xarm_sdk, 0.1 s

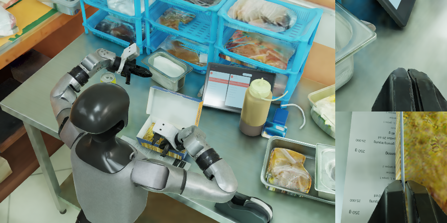R 199 -25 57, 1 67 -75, 97 16 15, 2. L 375 143 149, 51 -75 -43, -83 -56 1, 0. Camera -474 -498 1119, 56 37 -74, 55 -83 0
right.set_servo_cartesian([199.0, -25.4, 56.8, 168.5, -40.3, 107.1])
right.set_gripper_position(20)
left.set_servo_cartesian([375.5, 143.1, 148.8, 178.4, -64.6, -54.2])
left.set_gripper_position(0)

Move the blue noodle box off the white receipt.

right.set_servo_cartesian([216.6, -18.5, 57.5, 168.3, -40.5, 105.8])
right.set_gripper_position(0)
left.set_servo_cartesian([375.4, 143.3, 148.7, 178.4, -64.6, -54.2])
